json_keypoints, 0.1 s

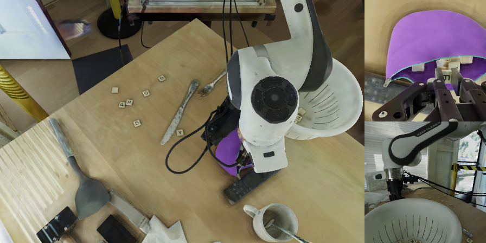R 732 105 57, -12 14 -98, -82 55 18, 17. Camera 975 -79 721, -44 0 -90, 0 100 0
{"arm": {"points": [746.9, 88.2, 174.6, 747.5, 94.3, 53.4, 717.2, 114.7, 59.9]}}

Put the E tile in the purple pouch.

{"arm": {"points": [746.9, 85.9, 159.5, 743.9, 98.3, 39.7, 727.1, 109.0, 43.0]}}
